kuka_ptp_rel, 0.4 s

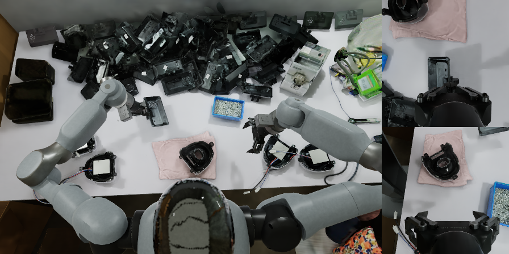R joints -119 -22 61 117 40 -20 -49, 336 -231 149, -1 37 -93, 100 3 0, 102. L joints 16 -37 30 -93 23 -38 70, 495 179 89, 8 -33 -94, -24 91 -34, 2. Camera 0 0 1283, 34 -1 -94, -4 -100 -1

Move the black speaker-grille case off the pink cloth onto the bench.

L: PTP_REL {A1 -0.49, A2 -0.47, A3 4.06, A4 2.37, A5 3.46, A6 -0.20, A7 -5.40}
L: GRIP(0.0)
